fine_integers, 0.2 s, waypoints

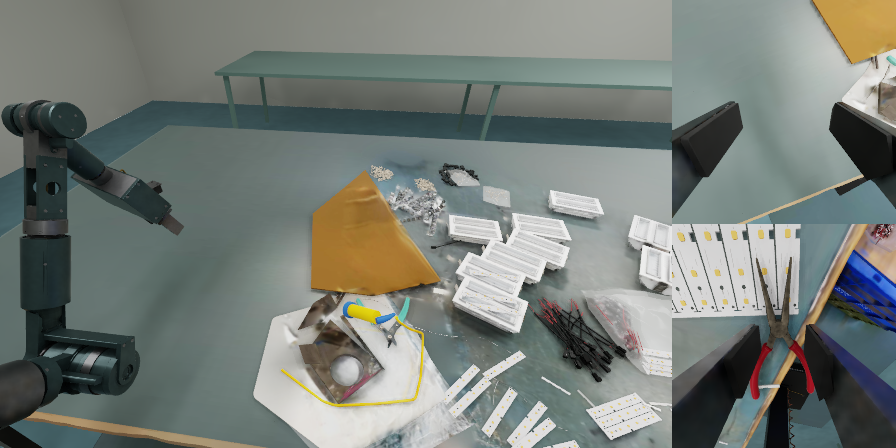R 216 -827 31, -1 0 -100, -97 -25 1, 35. L 639 374 272, 38 -20 -90, -47 -88 0, 72. Base. Camera 102 1 682, 79 1 -61, 1 -100 0
21609,-82748,3102,24809,-19124,-66,3472,63934,37442,27191,28754,-7258,6462,7186,0,0,0

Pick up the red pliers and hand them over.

22121,-83077,3082,24801,-19267,62,3279,63945,37411,27183,28803,-7316,6499,7115,-1,1,-4
